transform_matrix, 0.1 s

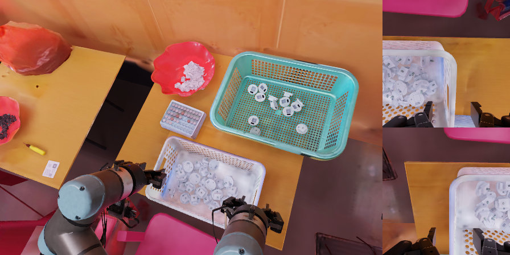R 421 -135 128, 42 -2 -91, 7 100 1, 57. L 443 164 126, 42 -2 -91, 7 100 1, 58. Camera 331 -132 865, 32 27 -91, 28 -94 -18
right matrix: -0.905 0.074 0.420 0.421 0.070 0.997 -0.025 -0.135 -0.420 0.007 -0.907 0.128; gripper: 0.057
left matrix: -0.906 0.071 0.418 0.443 0.067 0.997 -0.024 0.164 -0.419 0.007 -0.908 0.126; gripper: 0.058

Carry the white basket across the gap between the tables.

right matrix: -0.905 0.068 0.421 0.439 0.065 0.998 -0.022 -0.135 -0.421 0.007 -0.907 0.089
left matrix: -0.906 0.064 0.418 0.459 0.061 0.998 -0.021 0.165 -0.418 0.006 -0.908 0.088; gripper: 0.057
